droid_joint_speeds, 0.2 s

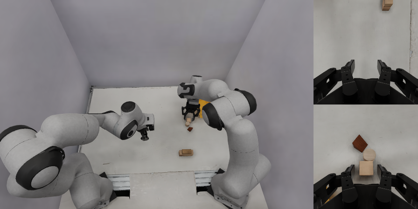R joints -17 34 -21 -113 24 113 141, 461 -222 36, -50 9 -86, 17 98 0, 48. L joints -4 -19 22 -161 -5 152 9, 288 89 172, 1 -22 -97, -100 -1 0, 50. Camera -151 49 1168, 55 -2 -84, -3 -100 1

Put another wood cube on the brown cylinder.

[0.00, 0.00, 0.01, 0.00, 0.00, 0.00, 0.00, 0.43, 0.00, 0.00, 0.00, 0.00, 0.00, 0.00, 0.00, 0.41]
